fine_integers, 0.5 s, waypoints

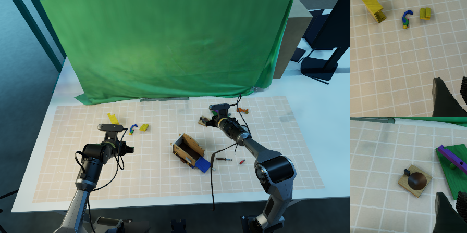R 476 -166 124, 69 10 -72, 13 -99 -1, 16. L 277 258 252, 53 -7 -84, -14 -99 -1, 23. Camera -112 33 1027, 56 0 -83, -2 -100 -2
47581,-16565,12424,-28526,-1866,-11481,1640,27720,25806,25153,29817,-2115,8696,2341

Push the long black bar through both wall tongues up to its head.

52603,-21770,11545,-29031,1074,-11640,1582,27595,25664,25229,29661,-2058,8780,2410
